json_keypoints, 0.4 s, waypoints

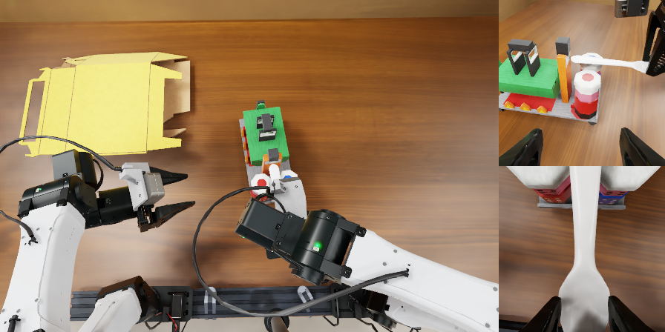R 142 -47 141, 27 2 -96, 14 -99 2, 33. L 207 145 196, 27 -91 -31, -96 -29 1, 52. Camera 61 29 791, 31 -1 -95, -2 -100 0
{"right": {"points": [110.3, -48.8, 256.3, 138.7, -20.2, 140.1, 146.3, -73.1, 141.2]}, "left": {"points": [174.6, 254.3, 233.4, 172.5, 134.6, 196.8, 241.2, 155.1, 196.0]}}

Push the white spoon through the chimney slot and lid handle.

{"right": {"points": [129.2, -44.7, 257.5, 157.2, -21.7, 141.4, 162.9, -61.7, 141.9]}, "left": {"points": [174.7, 254.3, 233.6, 172.7, 134.5, 197.0, 241.2, 154.9, 196.3]}}
